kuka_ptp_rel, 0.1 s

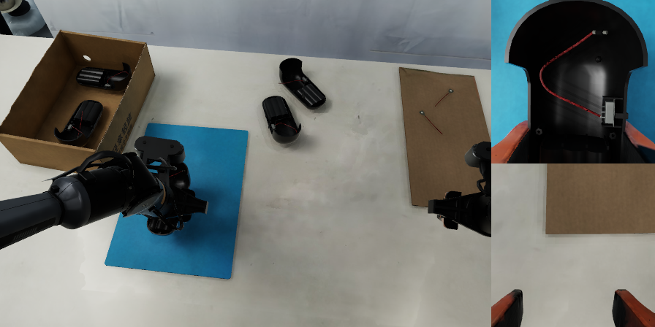R joints -21 79 -45 7 40 -17, 289 -355 131, 39 -2 -92, -7 -100 -1, 69. L joints -39 96 -51 20 39 -45, 303 141 55, 32 -2 -95, -9 -100 -1, 58. Camera -3 -25 722, 52 4 -85, 8 -100 0

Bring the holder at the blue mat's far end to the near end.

R: GRIP(70.1)
L: PTP_REL {A1 -1.02, A2 -0.04, A3 1.06, A4 0.83, A5 -0.62, A6 -2.22}
L: GRIP(54.0)
